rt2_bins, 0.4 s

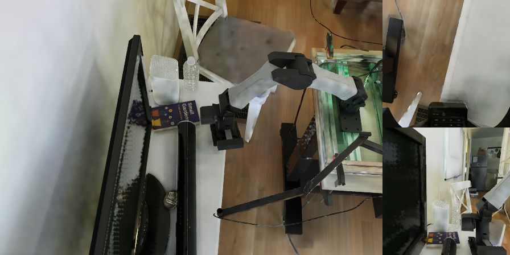R 434 60 23, -5 20 -98, 98 20 -2, 51. Camera 507 704 1321, 4 -46 -89, -100 -7 -1

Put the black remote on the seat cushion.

0 145 147 195 178 121 66 219
